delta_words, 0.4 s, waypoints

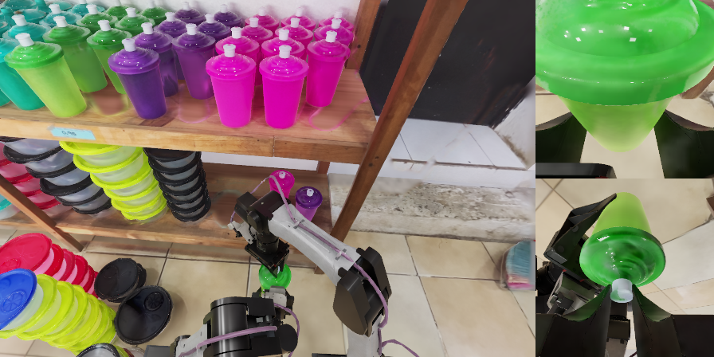R 45 706 270, 0 99 -10, 65 8 75, 22. L 43 833 263, 9 11 99, 100 -1 -8, 68. Camera 849, 2 75 66, 100 -3 0

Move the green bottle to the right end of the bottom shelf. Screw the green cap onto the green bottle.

R right 1 down 8 near 2 cw 18 tipright 2 close 12 L left 4 down 1 ccw 1 tipleft 2 close 41
